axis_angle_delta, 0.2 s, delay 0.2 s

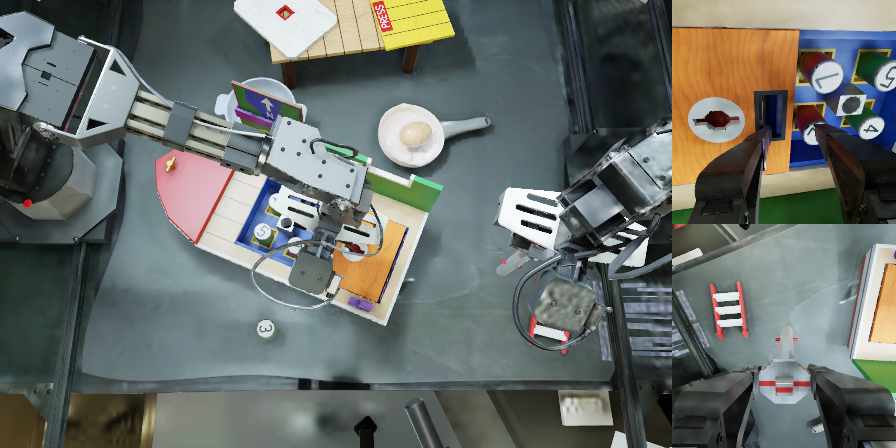R -154 -231 218, -1 0 -100, 33 94 -1, 38. L -83 32 73, 6 15 -99, 29 94 16, 33. Camera -313 20 825, 30 -1 -95, 0 -100 1

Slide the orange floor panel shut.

right position: 0.0 0.0 0.0; gripper: 2.7
left position: -0.9 -1.9 -0.3; rotation: 0.15 0.84 -0.52 0.3; gripper: 3.2
